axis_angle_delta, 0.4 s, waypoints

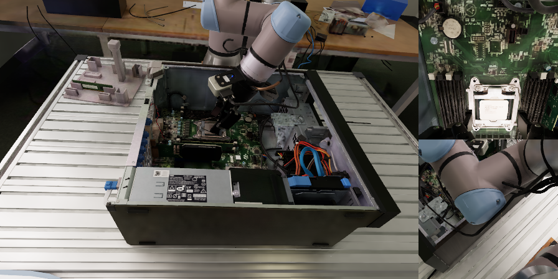R 331 -41 54, 2 -43 -90, 100 1 2, 63. Camera 818 -98 504, -68 7 -73, 2 100 8

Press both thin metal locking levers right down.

position: -0.1 0.4 -1.3; gripper: 6.3
